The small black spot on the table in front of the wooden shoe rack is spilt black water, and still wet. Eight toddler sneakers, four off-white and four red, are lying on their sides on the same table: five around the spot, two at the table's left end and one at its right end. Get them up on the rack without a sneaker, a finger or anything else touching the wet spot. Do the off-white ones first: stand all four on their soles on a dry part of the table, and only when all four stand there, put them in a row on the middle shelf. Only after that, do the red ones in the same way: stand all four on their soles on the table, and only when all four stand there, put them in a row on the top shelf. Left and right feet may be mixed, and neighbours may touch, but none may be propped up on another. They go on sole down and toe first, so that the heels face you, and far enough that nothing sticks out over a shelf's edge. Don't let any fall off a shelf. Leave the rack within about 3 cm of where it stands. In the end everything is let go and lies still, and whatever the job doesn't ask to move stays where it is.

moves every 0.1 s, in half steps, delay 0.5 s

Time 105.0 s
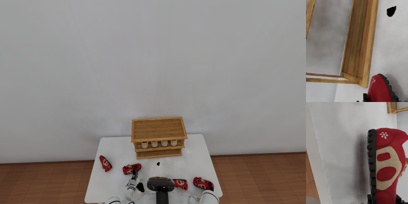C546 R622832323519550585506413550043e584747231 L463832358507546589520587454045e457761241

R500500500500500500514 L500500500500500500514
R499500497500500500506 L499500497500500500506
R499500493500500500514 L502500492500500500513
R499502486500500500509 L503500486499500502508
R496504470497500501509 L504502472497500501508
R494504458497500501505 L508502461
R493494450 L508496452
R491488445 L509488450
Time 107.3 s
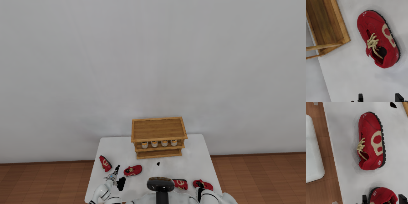C546 R587816315477592532512470595061e630702258 L419813351497581559465555424061e399727258

R474492534480494512500 L429516559481506517500
R471500528478492515500 L465530535489504508500
R469508524475492516500 L488532521
R473518512481494510500 L497522505
R476522507492498507500 L500508500
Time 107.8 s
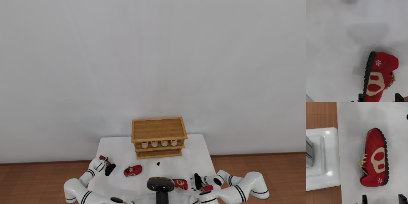C546 R580814323468594508500491600061e632696292 L385813368475590536440515421061e396713290

R487514499
R495506497
hold
hold
hold
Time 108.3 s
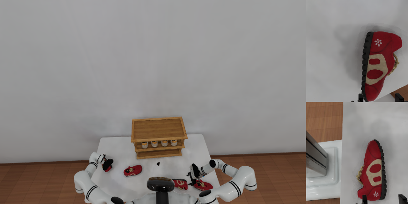C546 R573816328458591492494506600061e630704301 L380819373472590533438509422061e401717299

R483504498 L499506502
R467506498 L500512504499498502500
R432506499 L500524509
R411508499 L496530511
R403508502502496501500 L494534511
R409510503 L496534511
R430516503504496502500e475540529 L497530510
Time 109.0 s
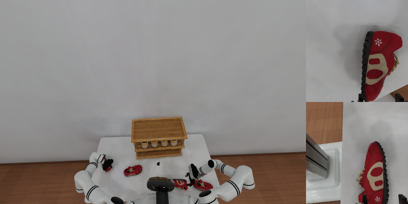C546 R570817327458590491495507600061e628707304 L379820373472590532439509421061e402719300

R449524497e485548510 L496530503
R472534489 L501520510
R480534491 L503516506
R483530498 L503508504501498498460
R486526497e494538490 L501502503501498498460
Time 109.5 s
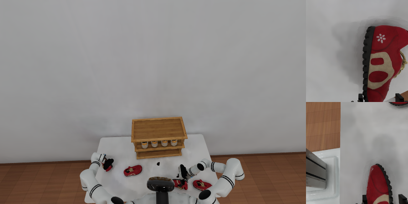C546 R550821328459591492496507600061e621711314 L377828376471590532439508421062e406724304

R489518499e499534486 L501498503500500500460
R495516493 L502498501500500500460
R497508496499500502460 L500500500500500500460
R497502501500500500460 L498500499500500500460
R499500502500502500460
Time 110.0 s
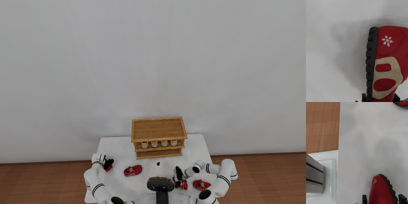C546 R545828327458591492495506600061e618720316 L376831377471590532439509421043e409728306

R499500502500500500460
R499500502500500500460
R500500500500500500460
hold
hold
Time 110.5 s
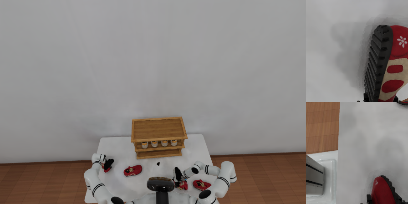C546 R544830326458590492495507600045e618724314 L377831377472590532439509421043e409728306

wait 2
R499488502 L498486499499502502490
R501476503 L498474499
R502460513503516504490 L494452494491510511490
R506450517502530505490 L491436488484518521490
R515448527502546508490 L490428492476530535490
R521450537503560511490 L491428488471538544490
R528454540500566516490e547496410 L499448486471540548490
